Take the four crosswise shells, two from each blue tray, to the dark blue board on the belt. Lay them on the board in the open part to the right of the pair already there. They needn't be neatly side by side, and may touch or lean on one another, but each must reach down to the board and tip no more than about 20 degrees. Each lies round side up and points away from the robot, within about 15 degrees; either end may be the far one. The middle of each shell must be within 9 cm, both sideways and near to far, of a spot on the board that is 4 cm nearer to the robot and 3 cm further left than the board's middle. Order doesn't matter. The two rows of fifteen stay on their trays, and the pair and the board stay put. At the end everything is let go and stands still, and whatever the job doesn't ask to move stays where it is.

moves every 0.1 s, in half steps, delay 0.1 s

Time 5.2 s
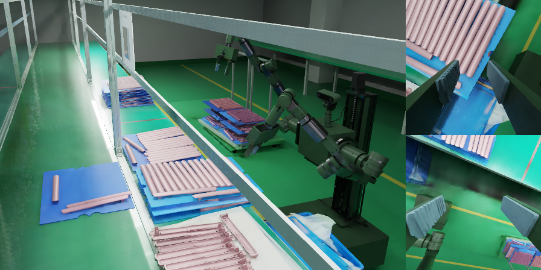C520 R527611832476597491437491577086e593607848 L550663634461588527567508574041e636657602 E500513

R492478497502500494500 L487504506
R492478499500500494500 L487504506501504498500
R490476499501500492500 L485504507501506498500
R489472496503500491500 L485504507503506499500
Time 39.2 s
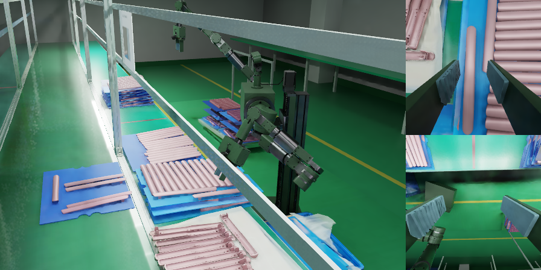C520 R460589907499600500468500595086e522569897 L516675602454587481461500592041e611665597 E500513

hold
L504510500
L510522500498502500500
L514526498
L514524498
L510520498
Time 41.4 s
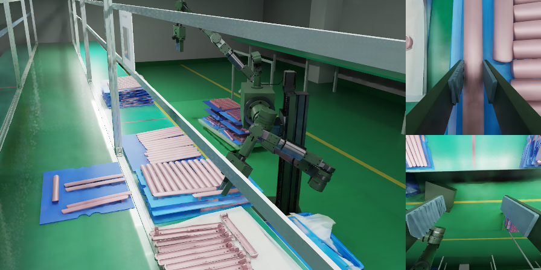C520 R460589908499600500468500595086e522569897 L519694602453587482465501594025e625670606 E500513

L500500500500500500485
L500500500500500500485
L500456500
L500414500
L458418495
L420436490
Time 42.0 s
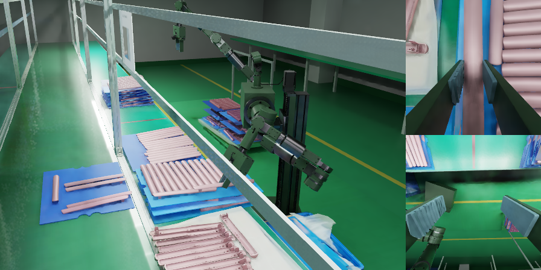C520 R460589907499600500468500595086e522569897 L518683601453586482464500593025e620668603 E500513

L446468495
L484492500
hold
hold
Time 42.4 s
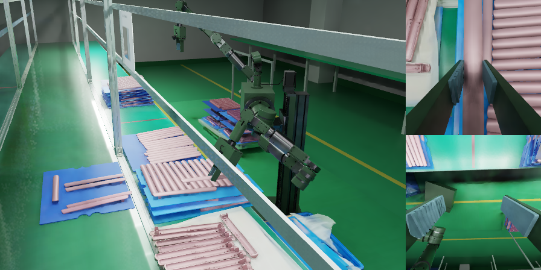C520 R460589908499600500468500595086e522569897 L508677600453586482465500594025e606663595 E500513

hold
L492498498e492496496
L470492495504500500490e474492489
L442486490506502502490e449486480
L412482487506504504490e427480474
L386480487508504504490e403474473
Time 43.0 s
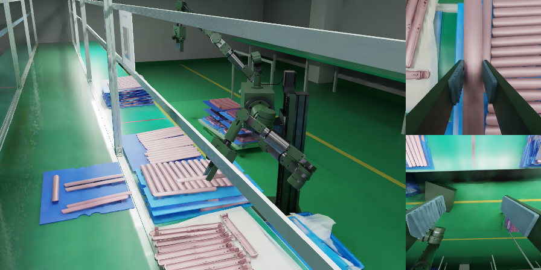C520 R460589908499600500468500595086e522569897 L501675598452587485465497594025e599661593 E500513

L362482490510504502490e381470473
L340488496510504502490e361466480
L324494507508504502490e348466492
L314496517506502500490e338464504
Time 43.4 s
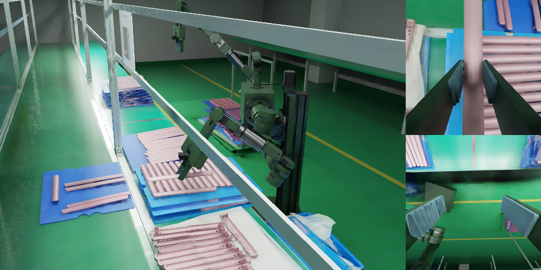C520 R460589907499600500468500595086e522569897 L471672596451587492467490594025e575655588 E500513

L309502529e328466521
L309526545502502496490e327472539
L313526555500502496490e331472556
L324530567496500496490e338476570
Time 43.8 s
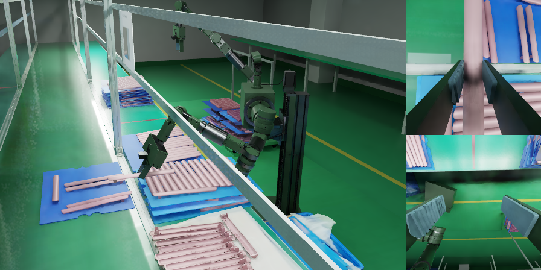C520 R460589907499600500468500595086e522569897 L431674601451587494467488594025e540648594 E500513

L336532574494500496490e350480584
L354534578492500498490e366484592
L372532577490500498490e384490593
L392528575490500498490e400492593
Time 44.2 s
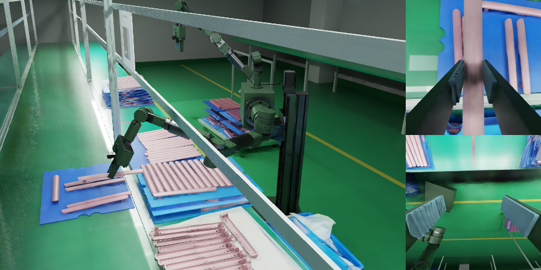C520 R460589908499600500468500595086e522569897 L398680615453588490466493594025e511644610 E500513

L410522570490502500490e420494584
L432518560490502500490e440498572
L453512543492500500490e460500553
L473506527e479500531
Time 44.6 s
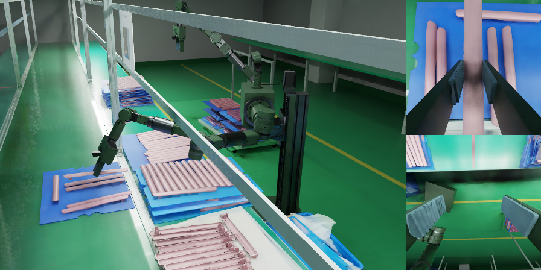C520 R460589908499600500468500595086e522569897 L380685629454587484466500594025e494643627 E500513

L490502510e492500510
hold
hold
hold
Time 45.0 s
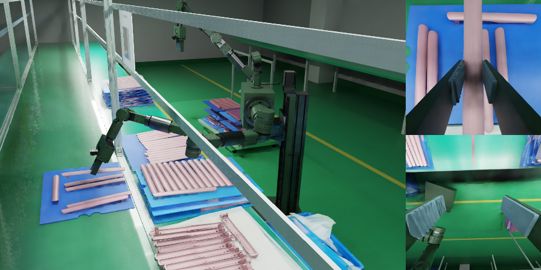C520 R460589908499600500468500595086e522569897 L377685633453587483467501594025e491643631 E500513

hold
L500512498
L500524496
L502530496
L502528498
L502528496
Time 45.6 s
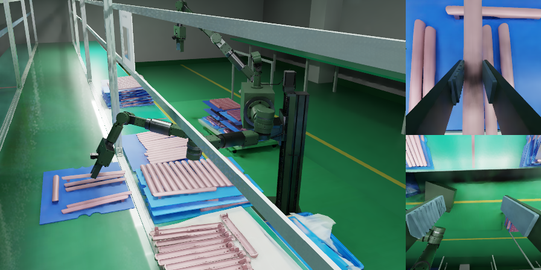C520 R460589908499600500468500595086e522569897 L377690632453587483467501594025e492645630 E500513

L500518498
L500518498
L500522498
L502528496
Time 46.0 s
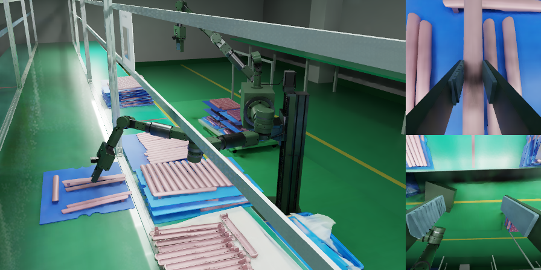C520 R460589908499600500468500595086e522569897 L377694631453587483467501594025e492647629 E500513

L502530496
L502530496
L502516498
L500514500
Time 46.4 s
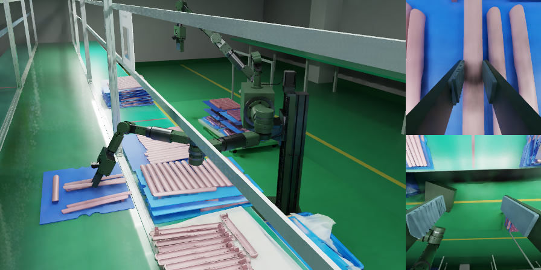C520 R460589908499600500468500595086e522569897 L378700631453587483467501594025e493650628 E500513

L500518500
L500516500
L500510500
L500504500500500500514
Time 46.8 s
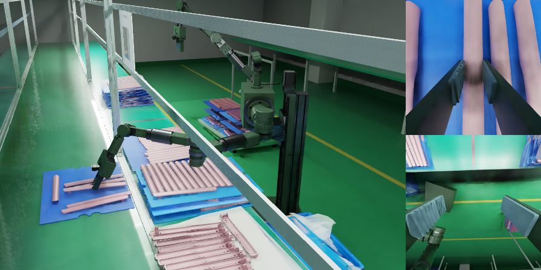C520 R460589908499600500468500595086e522569897 L378703631453587483467501594025e493651628 E500513

L500500500500500500509
hold
hold
hold
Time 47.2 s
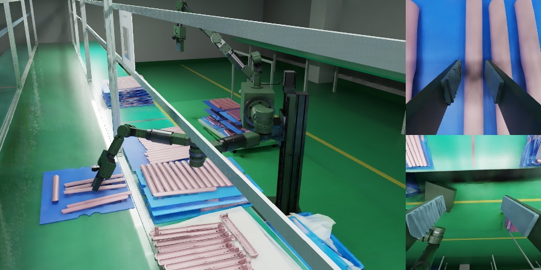C520 R460589908499600500468500595086e522569897 L378703631453587483467501594034e493651628 E500513

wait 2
L500468500
L500436500
L538428505500500502507
L578436509500500502507
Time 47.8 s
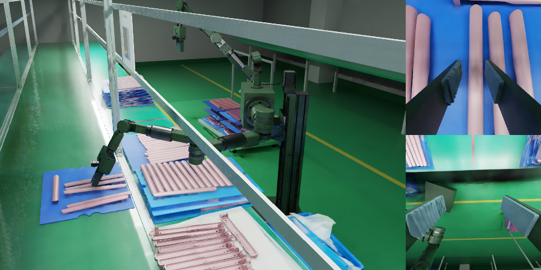C520 R460589908499600500468500595086e522569897 L379696631453587483467501594036e494648627 E500513

L554464498
L514490494
hold
hold
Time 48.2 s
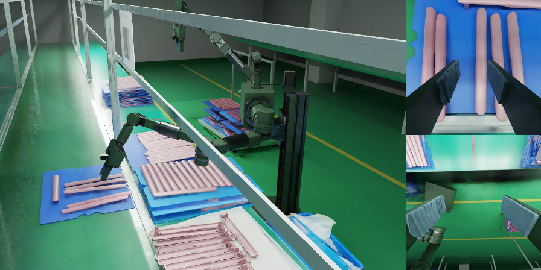C520 R460589908499600500468500595086e522569897 L389689629453586482465500594041e501647619 E500513

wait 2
L508496496e506498494
L526490481502500500500e521498477
L551482463506500500500e545500455
L576474446506500502500e572502434
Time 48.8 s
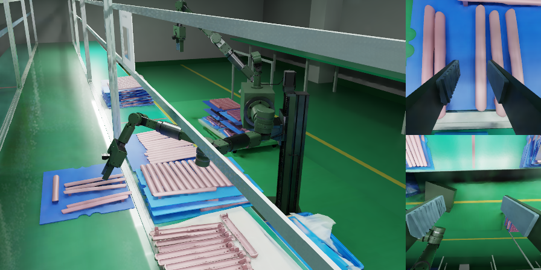C520 R460589908499600500468500595086e522569897 L392688629453587484467499594041e504647616 E500513

L602466435506500502500e596504423
L626460428506500502500e615506418
L644458427504498504500e635508419
L660460433502498506500e652512427
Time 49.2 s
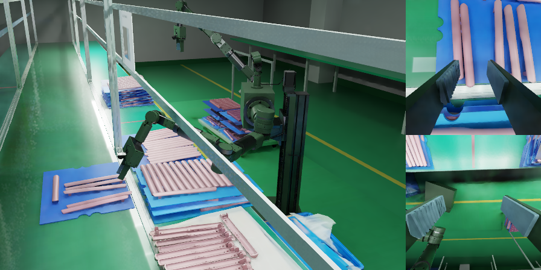C520 R460589908499600500468500595086e522569897 L414681616451587488468495595041e524648601 E500513

L672466440500498506500e662518439
L676472448498498504500e665520455
L673480462494498504500e659522471
L661486475492496504500e648522485
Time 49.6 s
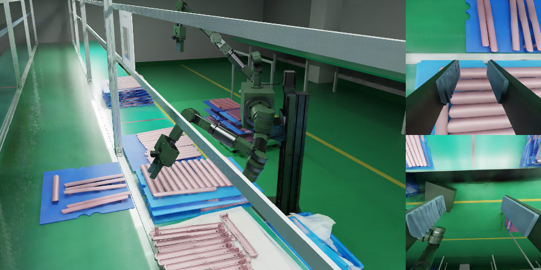C520 R460589908499600500468500595086e522569897 L450675605448585487468495594041e556651589 E500513

L644492483492496502500e630522498
L618498492494498502500e608520505
L590508497494498498500e582514507
L552502498e546508507
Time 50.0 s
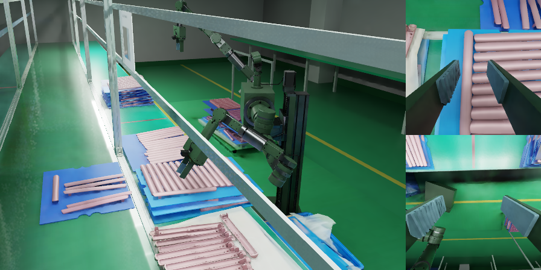C520 R460589908499600500468500595086e522569897 L479674602448583482466499594041e582656588 E500513

L520500499e518502503
L504500500
hold
hold
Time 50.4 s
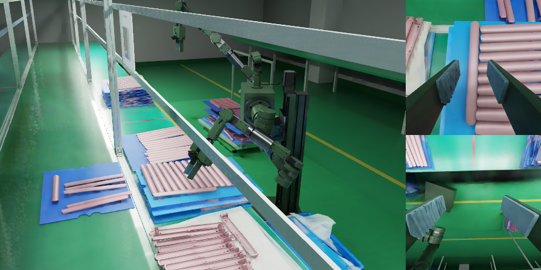C520 R460589907499600500468500595086e521569897 L484674602448583480465500593041e588656589 E500513

hold
L492508496
L484516492
L482520492500502500500
L482520492
L482520492
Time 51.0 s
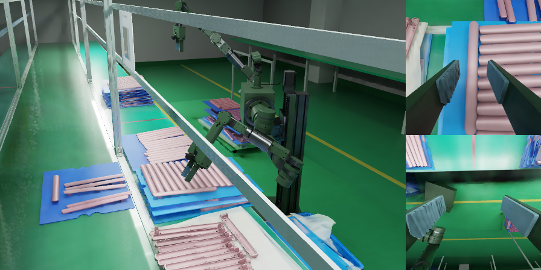C520 R460589907499600500468500595086e521569897 L481677601448583481466500594041e588656589 E500513

L482518492500502500500
L488510496
L492516498500502500500
L492524498
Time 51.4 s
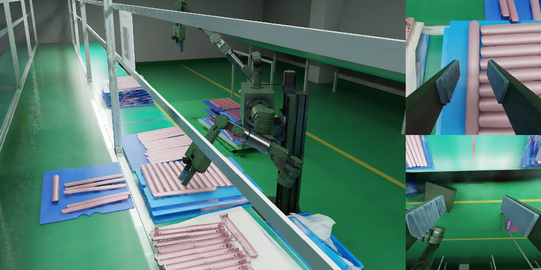C520 R460589907499600500468500595086e521569897 L478680600447583481467500594041e588655589 E500513

L492528496500504500500
L492526496
L496520496
L498520498
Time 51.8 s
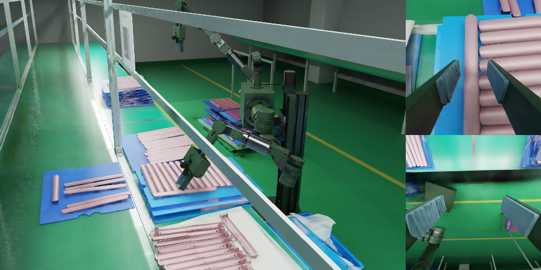C520 R460589907499600500468500595086e522569897 L476686600447583483469500595041e589655589 E500513

L500524498
L500522500
L500516500
L502508494500500500491
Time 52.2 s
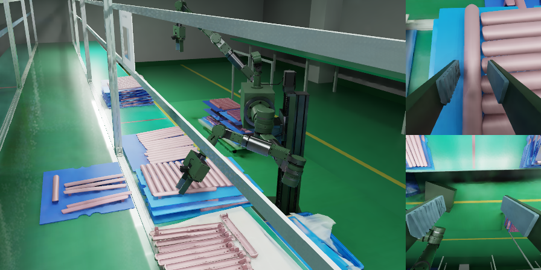C520 R460589907499600500468500595086e522569897 L475690599447583482469500595041e591655589 E500513

L504502488500500500491
L504502488
L504502488
L502506494
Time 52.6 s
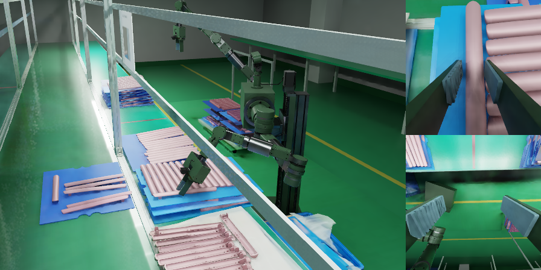C520 R460589907499600500468500595086e522569897 L476691597447583482469500595033e592655590 E500513

L502508498
L500504500500500500477
L500500500500500500477
L500500500500500500483
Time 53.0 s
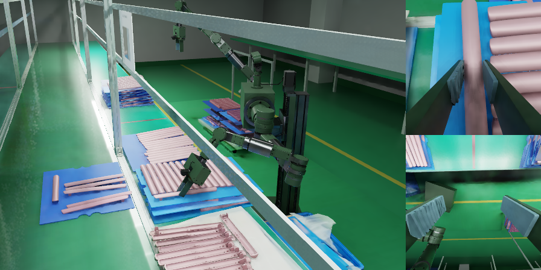C520 R460589907499600500468500595086e522569897 L476692597447583482469500595026e593655590 E500513

L500500500500500500484
L500500500500500500484
L500458500
L500416500
L462416483
